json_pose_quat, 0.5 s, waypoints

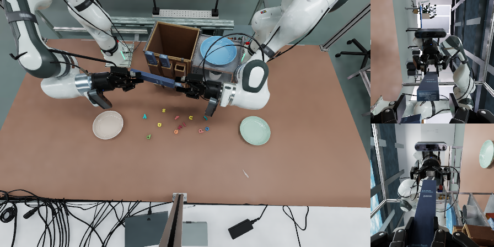R 474 -164 432, -17 98 0, 0 0 -100, 33. L 498 -8 426, -17 -98 0, 0 0 100, 68. Camera 837 26 930, -32 0 -95, -2 100 1
{"right": {"position": [0.474, -0.164, 0.432], "rotation": [0.705, -0.704, -0.062, 0.061], "gripper": 0.033}, "left": {"position": [0.498, -0.008, 0.426], "rotation": [0.706, 0.703, -0.062, -0.061], "gripper": 0.068}}

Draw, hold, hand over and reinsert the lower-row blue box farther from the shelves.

{"right": {"position": [0.473, -0.164, 0.431], "rotation": [0.703, -0.706, -0.062, 0.062], "gripper": 0.034}, "left": {"position": [0.492, -0.039, 0.427], "rotation": [0.712, 0.691, -0.079, -0.092]}}
